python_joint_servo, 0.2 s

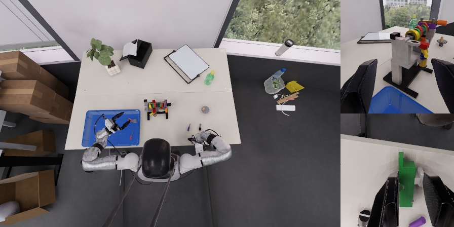R joints -92 -93 116 -29 -55 -41 30, 151 -217 13, 2 2 -100, -23 97 1, 24. L joints -99 113 -140 -12 -97 -52 -50, 256 215 197, 68 -73 -5, -73 -68 0, 60. Camera 19 -43 1053, 30 0 -95, 3 -100 1
right.servo_j([-1.605, -1.631, 2.022, -0.507, -0.955, -0.721, 0.530])
right.gripper.move(0.024)
left.servo_j([-1.725, 1.974, -2.445, -0.207, -1.701, -0.900, -0.866])
left.gripper.move(0.060)

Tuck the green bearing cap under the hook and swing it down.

right.servo_j([-1.605, -1.631, 2.023, -0.509, -0.955, -0.719, 0.533])
right.gripper.move(0.010)
